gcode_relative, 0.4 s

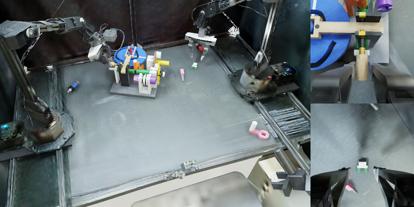R 240 -277 47, -19 16 -97, -63 -77 -1, 42. L 223 164 124, -21 -45 -87, -91 42 0, 18. Camera -712 228 864, 64 -19 -74, -29 -96 0

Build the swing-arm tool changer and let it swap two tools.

T1 G91 G1 X0.0 Y0.0 Z0.0 A0.0 B0.0 C0.0 S42.0
T2 G91 G1 X-2.0 Y-5.9 Z-0.1 A0.0 B0.0 C0.0 S12.3
